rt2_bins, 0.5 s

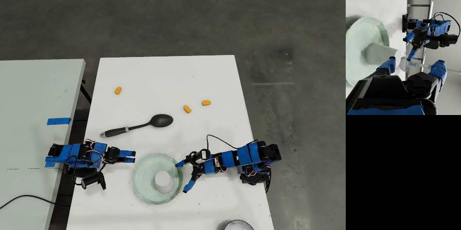R -33 -46 109, -8 90 -42, 100 9 0, 80. L -8 123 153, -4 -94 -33, 3 -33 94, 64. Camera -198 -32 844, 47 2 -88, 4 -100 -1

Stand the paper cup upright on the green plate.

0 127 141 116 127 128 129 75 128 128 128 128 128 128 114
